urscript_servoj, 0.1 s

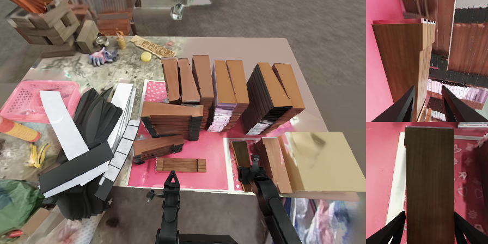R joints -36 3 17 -43 -14 -6 42, 729 -164 52, 58 4 -81, 6 -100 -1, 64. L joints 16 -1 -4 66 93 10 4, 681 191 90, 95 2 -32, 32 0 95, 37. Torso joints 40. Base. Camera 611 138 806, 43 2 -90, 3 -100 -1
servoj([-0.6271, 0.0500, 0.2969, -0.7580, -0.2490, -0.1031, 0.7383]) # right
rq_move(91) # right
servoj([0.2717, -0.0111, -0.0616, 1.1547, 1.6184, 0.1829, 0.0752]) # left
rq_move(160) # left
set_torso([0.040])
set_base([0.000, 0.000, 0.0000])

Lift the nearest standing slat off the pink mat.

servoj([-0.6366, 0.0496, 0.2969, -0.7058, -0.2509, -0.0942, 0.7062]) # right
rq_move(140) # right
servoj([0.2994, -0.0077, -0.0616, 1.0479, 1.6184, 0.1162, 0.0715]) # left
rq_move(158) # left
set_base([0.000, 0.000, -0.0003])
